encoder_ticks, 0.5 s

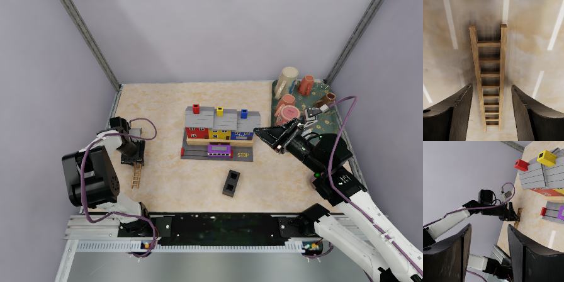R joints 28 38 37 0 -13 64, 229 -107 322, 75 66 -1, 27 -31 -91, 42. L joints 15 94 53 -40 3 13, 263 380 15, 18 0 -98, 3 -100 1, 44. Camera -110 21 863, 50 3 -87, 0 -100 -3
2366,2485,2474,2048,1895,2780,42,2220,3113,2654,1593,2080,2199,44

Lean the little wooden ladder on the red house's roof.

2366,2485,2474,2047,1895,2780,42,2220,3124,2640,1605,2070,2195,14
